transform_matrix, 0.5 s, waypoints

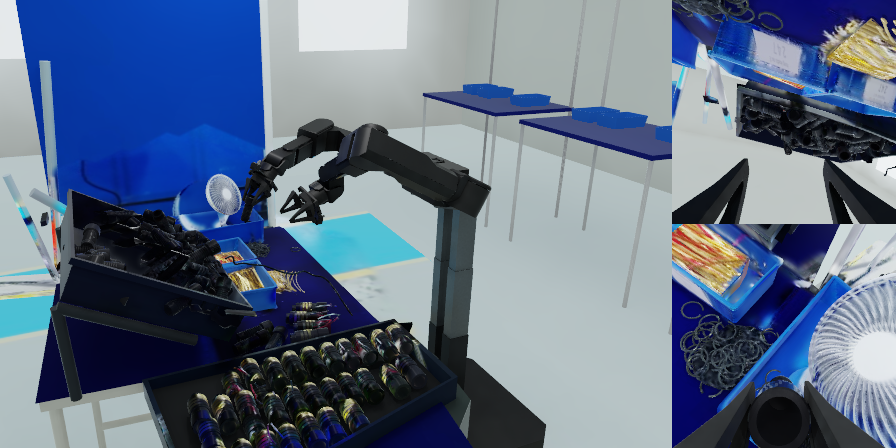R 669 -256 153, 68 27 -68, 56 -78 26, 37. L 602 -34 162, 91 9 -41, -21 94 -25, 57. Base. Camera 1134 1658 777, -36 -87 -34, -93 38 0
right matrix: 0.463 0.563 0.684 0.669 0.560 -0.785 0.266 -0.256 0.686 0.260 -0.679 0.153; gripper: 0.037
left matrix: -0.364 -0.212 0.907 0.602 -0.315 0.944 0.095 -0.034 -0.877 -0.251 -0.411 0.162; gripper: 0.057
base: 0.000 0.000 0.000

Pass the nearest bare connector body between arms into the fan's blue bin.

right matrix: 0.454 0.561 0.692 0.670 0.558 -0.785 0.270 -0.257 0.694 0.264 -0.669 0.115; gripper: 0.034
left matrix: -0.364 -0.214 0.907 0.602 -0.316 0.944 0.096 -0.034 -0.876 -0.251 -0.411 0.162; gripper: 0.058
